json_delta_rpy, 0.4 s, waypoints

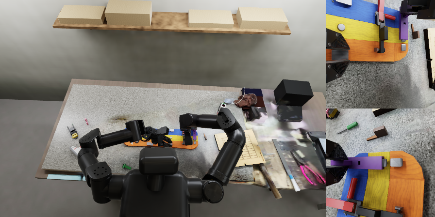R 494 -230 52, 34 -35 -87, 2 93 -37, 10. L 373 -61 36, 0 -64 -76, -100 1 0, 20. Camera -151 -37 1344, 53 2 -85, 5 -100 0

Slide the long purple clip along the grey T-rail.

{"right": {"position": {"x": -13.5, "y": 0.3, "z": -0.8}, "rotation": {"roll": 0.0, "pitch": 0.3, "yaw": 0.0}, "grip": 0.00}, "left": {"position": {"x": -0.2, "y": 0.5, "z": 0.0}, "rotation": {"roll": 0.1, "pitch": 0.1, "yaw": 0.2}, "grip": 0.00}}
